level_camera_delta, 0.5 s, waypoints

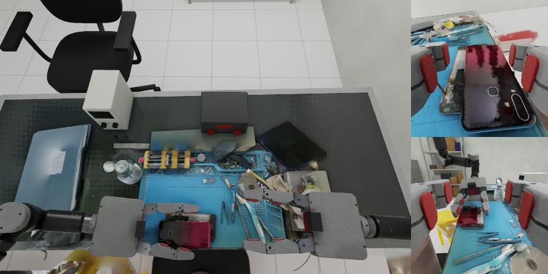R 86 583 27, -100 1 6, 6 3 100, 95. L -56 706 0, 94 32 -6, -11 13 -99, 106. Base. Camera 732, -2 92 39, 100 2 0

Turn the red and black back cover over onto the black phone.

R500500500500500500499 L502499522500500500500 B500500500
